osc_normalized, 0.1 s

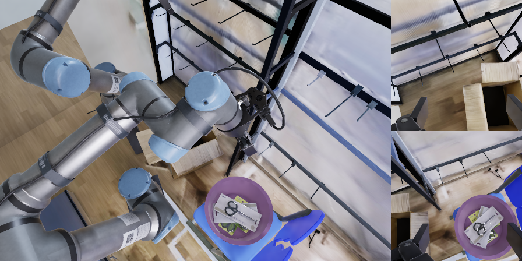R 369 -354 1035, 46 0 -89, -2 -100 -1, 88. L 368 342 1036, 47 0 -88, 1 -100 0, 87. Camera 108 -606 1639, 19 47 -86, 93 -38 0

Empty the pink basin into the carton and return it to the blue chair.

[0.043, -0.022, -0.066, 0.011, 0.008, -0.032, -1.00, 0.000, 0.000, 0.000, 0.000, 0.000, 0.000, -1.00]
